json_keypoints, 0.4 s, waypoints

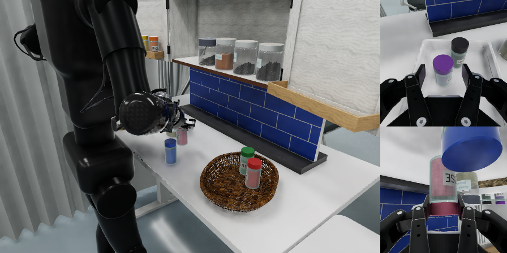R 284 -58 113, 60 52 -60, -64 76 1, 44. L 303 380 121, 82 -27 -50, -31 -95 0, 63. Camera -215 -819 519, 53 75 -41, 82 -58 0
{"right": {"points": [211.6, -120.7, 185.7, 304.8, -83.1, 112.7, 263.4, -33.8, 113.5]}, "left": {"points": [204.7, 412.2, 181.4, 290.2, 340.4, 121.0, 316.3, 419.3, 121.3]}}

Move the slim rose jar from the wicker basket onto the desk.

{"right": {"points": [217.4, -71.3, 153.7, 289.2, -7.1, 81.4, 274.5, 6.5, 81.6]}, "left": {"points": [204.6, 412.1, 181.4, 290.1, 340.3, 120.8, 316.2, 419.2, 121.2]}}
